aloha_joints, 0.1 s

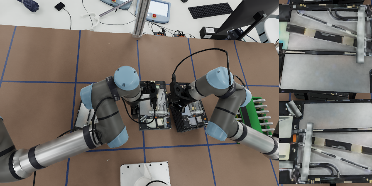R joints 35 -59 116 -93 119 -19, 387 -106 225, 0 25 -97, 100 0 0, 0. L joints -33 -127 -111 -89 -117 17, 387 66 210, -1 -24 -97, -100 -1 1, 88. Camera 149 195 980, 36 -18 -92, -7 -98 17
[-0.574, -2.221, -1.931, -1.546, -2.040, 0.292, 1.00, 0.611, -1.027, 2.017, -1.616, 2.072, -0.337, 0.00]

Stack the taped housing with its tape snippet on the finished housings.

[-0.588, -2.161, -1.965, -1.588, -2.057, 0.319, 1.00, 0.580, -0.978, 1.983, -1.613, 2.049, -0.299, 0.00]
